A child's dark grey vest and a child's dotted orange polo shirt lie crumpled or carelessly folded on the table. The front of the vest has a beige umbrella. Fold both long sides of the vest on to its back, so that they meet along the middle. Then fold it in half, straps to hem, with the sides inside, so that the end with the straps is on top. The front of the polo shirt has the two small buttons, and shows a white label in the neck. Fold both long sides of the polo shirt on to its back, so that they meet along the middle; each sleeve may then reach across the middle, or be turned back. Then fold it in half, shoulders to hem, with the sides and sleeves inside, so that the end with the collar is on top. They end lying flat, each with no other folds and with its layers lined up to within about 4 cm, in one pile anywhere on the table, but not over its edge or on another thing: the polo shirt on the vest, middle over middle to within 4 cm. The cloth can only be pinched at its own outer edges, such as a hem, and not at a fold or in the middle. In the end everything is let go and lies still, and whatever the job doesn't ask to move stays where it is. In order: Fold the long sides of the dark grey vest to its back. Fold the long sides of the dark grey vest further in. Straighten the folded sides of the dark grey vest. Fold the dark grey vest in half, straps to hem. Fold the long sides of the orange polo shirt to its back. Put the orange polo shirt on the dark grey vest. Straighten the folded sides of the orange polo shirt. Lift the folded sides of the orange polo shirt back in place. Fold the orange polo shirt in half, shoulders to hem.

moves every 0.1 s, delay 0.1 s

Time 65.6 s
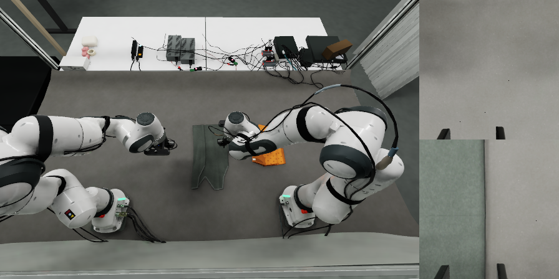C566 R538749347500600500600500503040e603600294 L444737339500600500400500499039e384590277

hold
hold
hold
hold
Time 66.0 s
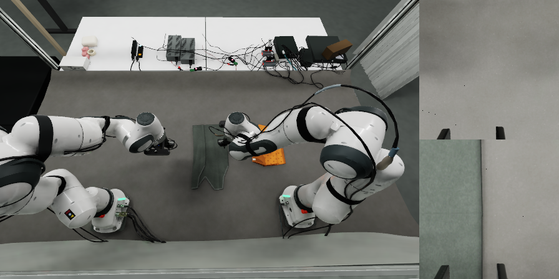C566 R539749346500600500600500503040e603600294 L444737339500600500400500499039e384590277

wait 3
R499506501 L504500493500497500500
R500512501 L509500486500494500500
R501521500 L518501473500486500500
R501530501 L525501463500480500500
R500534502 L529501457500474500500
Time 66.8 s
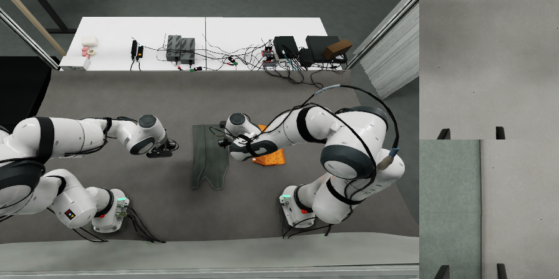C566 R539750346499600501600501503040e603600295 L446738335499600500401499489039e384590277

R499536503 L530501455500470500500
R497531504 L528500457500468499500
R497526505 L525501460500467499500
R495519505 L522501461500466499500
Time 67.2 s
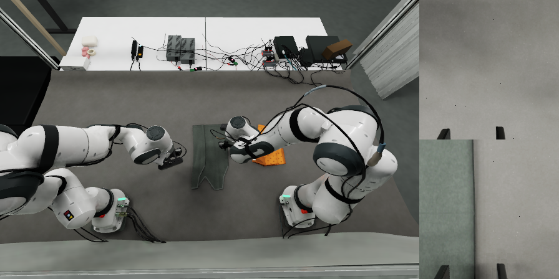C566 R540756345499600500600501503040e601602297 L455739322499600500409499459039e386590274

R495514506 L521502461500466500500
R494511506 L520502460500466500500
R494510506 L519503459500466500500
R494510506 L518504458500466500500
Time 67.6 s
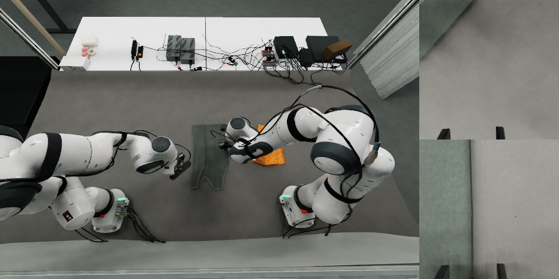C566 R540758345499600500600501503040e599603298 L462739310500600500430500429039e388590272

R494510506 L517506457500466500500
R494510506 L517507455500468500500
R495509505 L517508454500469500500
R497507504 L516509456500474500500
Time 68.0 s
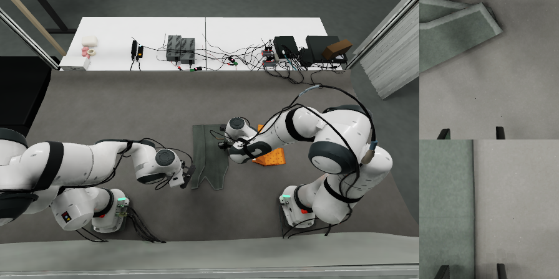C566 R540759345500600500600500503040e599604298 L466740297500600500459500409039e389590270

R498503502 L514510459500479500500
L512510469500486500500
L509509477500491500500
R500499500500500500460 L507508488500496501500
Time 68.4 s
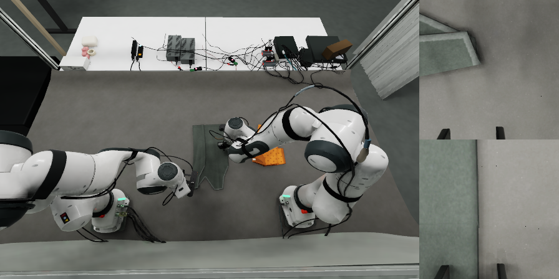C566 R539760346500600500600500503040e597605300 L470741285500600500481500402039e390590268

R500499500500500500460 L505506494
R500499500500500500460 L504505498
R504501498499500499477 L505505499
R502501498500500500488 L505505499
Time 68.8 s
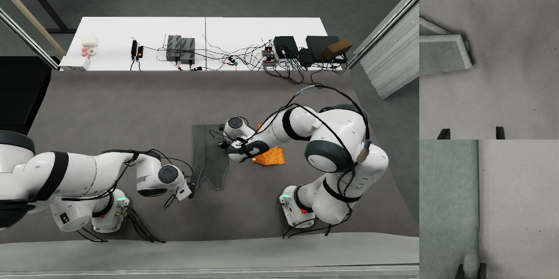C566 R539760347500600500600500503012e597605300 L470742283500600500485500401039e391591268

R502501498500500500488 L505505499
R502501498500500500488 L505504499
R502501498 L505503500
R502501498 L504502501
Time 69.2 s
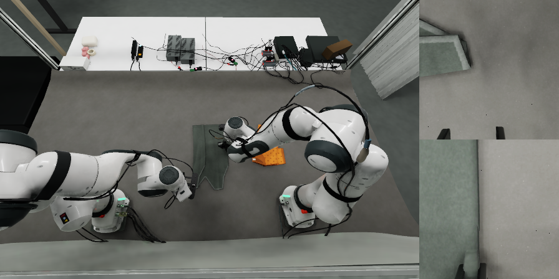C566 R539760347500600500600500503012e597605300 L471743282500600500484500401039e392591269

R502501498 L502501502
R502501498 L500500502
R502497498500500498490
R503493498500500496490 L499498501
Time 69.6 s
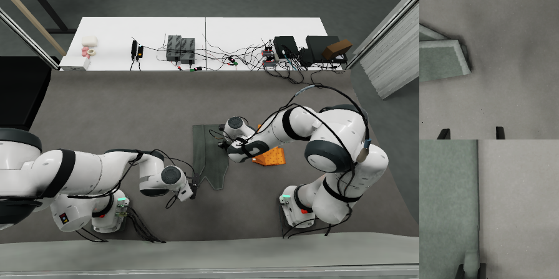C566 R539760347500600500600500503012e597605300 L471743283499600500484500401039e393591269

R502482498500500491490 L499498500
R501472498500500486490 L499498500
R494458498501501482490 L499498500
R486447500502501480490 L499498500
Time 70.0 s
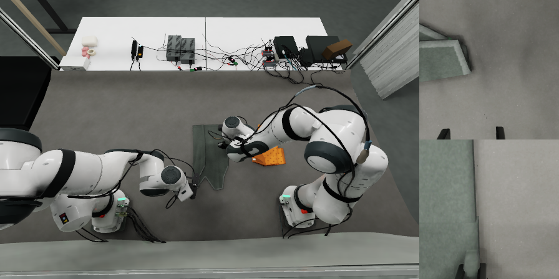C566 R540759346508600498600493504012e596605299 L471743283499600500484499401039e393591269

R477441502503501479490 L499498501
R472441503504501479490 L499498501
R465448505505501479490 L499498501
R460458506505501478490 L499498501
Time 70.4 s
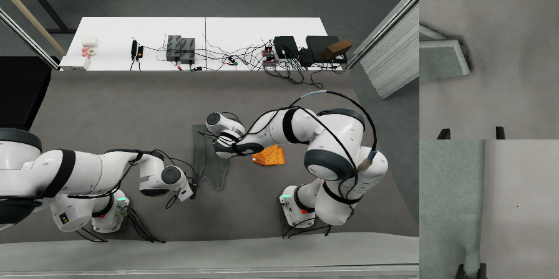C566 R534745344527596498596473505012e593606295 L471743283499600500483500401039e393591269

R454475507505501478490 L499498501
R449489508504501478490 L499498501
R449502509505501479490 L499498501
R450509509505501480490 L499498501
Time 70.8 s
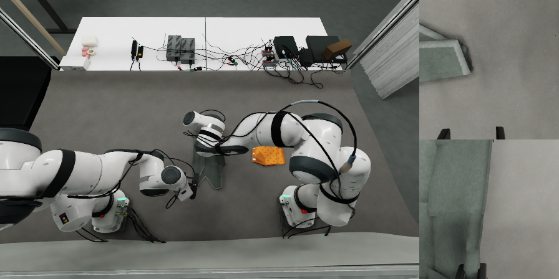C566 R524737343546589499589454505012e583614295 L471743283499600500483500401039e393591269

R455515509505501481490 L498499500
R460517509505501482490 L498500500
R467515509505501484490 L497500500
R472513508506501487490 L497501500
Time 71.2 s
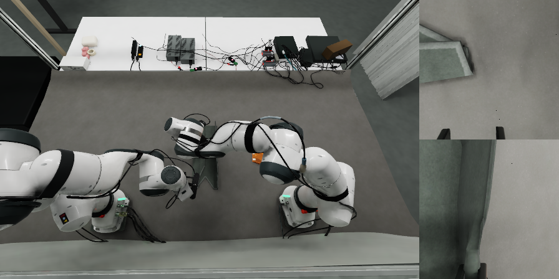C566 R514743343561579499579439506012e568635298 L472743283500600500483500401039e393591269

R478506507506501491490 L497501500
R482500506505500494490 L498500500
R487492505505500496490
R490486504505500497490
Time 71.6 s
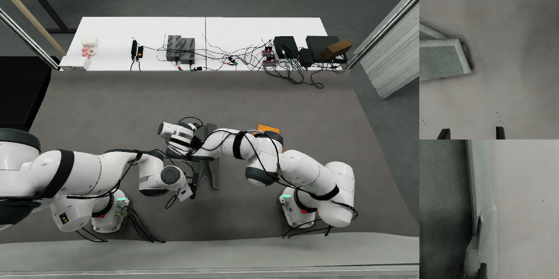C566 R510750344568573499573432504012e561654299 L471743283500600500483500401039e393591269

R492483504504499498490
R494482503504499499490
R495483502504499499490
R496484501504499498490
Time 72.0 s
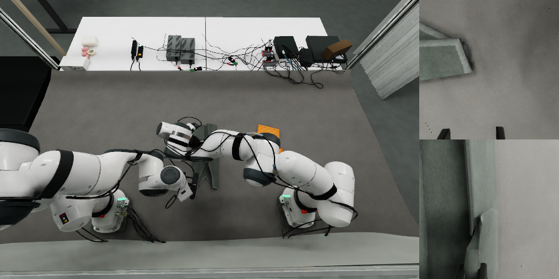C566 R508750345568573499573432503012e560658299 L471743283500600500483500401039e392591269

R497486500503499498490
R497490500
R498497500
hold
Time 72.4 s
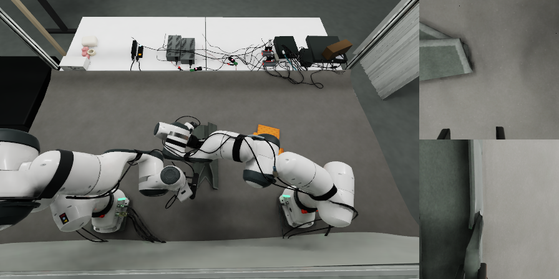C566 R507746345569572502572431502012e560658298 L471743283500600500483500401039e392591269

R501504502
R501503502
hold
hold
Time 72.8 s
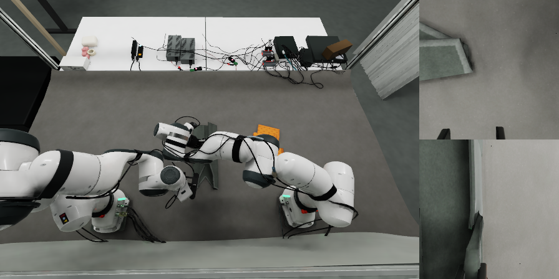C566 R507747345570571502571430502012e559659298 L471743283500600500483500401039e392591269

hold
hold
hold
hold
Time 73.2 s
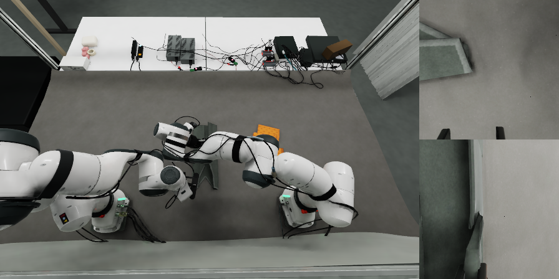C566 R507746346570572502572430502012e559659298 L471743283500600500483500401039e392591269

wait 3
R500500498
R500500498
R500500498500500501528
R501500499500500501528
R501500499500500500528
R501500499500500500519
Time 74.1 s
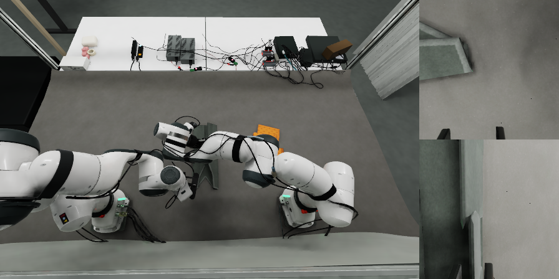C566 R507746345570572502572430502028e559659298 L471743283500600500483500401039e392591269

R501500499500500500506
hold
hold
hold
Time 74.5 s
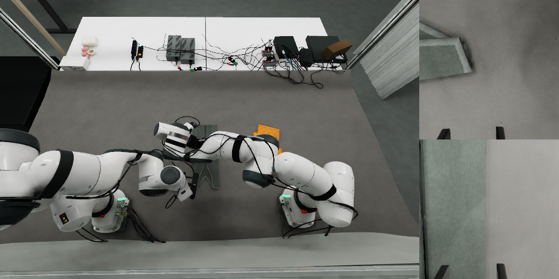C566 R507746345570572502572430502040e559659298 L471743283500600500483500401039e392591269

hold
hold
R500498500
R500498500
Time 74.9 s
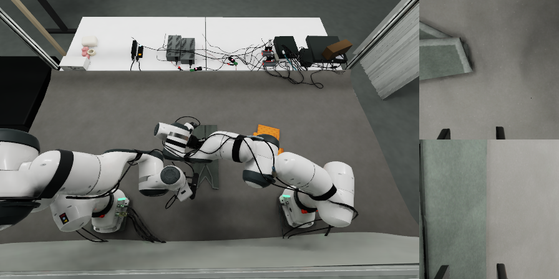C566 R507746345570572502572430502040e560658298 L471743283500600500484500401039e392591269

R502495506500498502500 L499499497
R505493511499496502500 L498497494
R512484522497490505500 L495493488
R519475530495484507500 L492489483
